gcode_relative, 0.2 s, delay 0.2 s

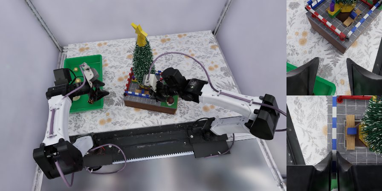R 192 -20 165, 28 74 -61, 95 -29 8, 7. L 244 204 206, 37 -85 -38, -92 -40 1, 53. Camera -167 44 881, 46 -3 -89, -11 -99 -2

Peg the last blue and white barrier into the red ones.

T1 G91 G1 X-0.2 Y-0.3 Z-1.2 A-0.1 B0.5 C0.4 S0.0
T2 G91 G1 X0.0 Y0.0 Z0.0 A0.0 B0.0 C0.0 S54.2
